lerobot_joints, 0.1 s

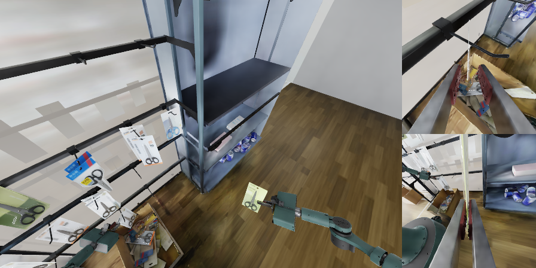R joints 120 -55 46 70 -52 33 -99, 516 -288 667, 41 78 -46, 82 -54 -20, 2. L joints -86 -71 110 -64 -28 -14 10, 458 504 434, 71 -14 -70, -18 -98 1, 21. Base. Camera 303 0 1383, 68 0 -73, 0 -100 0
{"right_j1.pos": 119.8, "right_j2.pos": -55.0, "right_j3.pos": 46.3, "right_j4.pos": 69.8, "right_j5.pos": -51.6, "right_j6.pos": 33.4, "right_j7.pos": -99.1, "right_grip.pos": 2, "left_j1.pos": -85.9, "left_j2.pos": -70.6, "left_j3.pos": 110.3, "left_j4.pos": -63.7, "left_j5.pos": -28.1, "left_j6.pos": -14.2, "left_j7.pos": 10.1, "left_grip.pos": 25, "forward.pos": 0.0, "left.pos": 0.0, "turn_left.pos": 0.0}

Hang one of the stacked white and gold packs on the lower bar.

{"right_j1.pos": 119.8, "right_j2.pos": -55.0, "right_j3.pos": 46.3, "right_j4.pos": 69.8, "right_j5.pos": -51.6, "right_j6.pos": 33.4, "right_j7.pos": -99.1, "right_grip.pos": 0, "left_j1.pos": -83.2, "left_j2.pos": -71.5, "left_j3.pos": 107.3, "left_j4.pos": -68.1, "left_j5.pos": -27.4, "left_j6.pos": -11.5, "left_j7.pos": 12.2, "left_grip.pos": 30, "forward.pos": 0.1, "left.pos": 0.1, "turn_left.pos": 0.0}
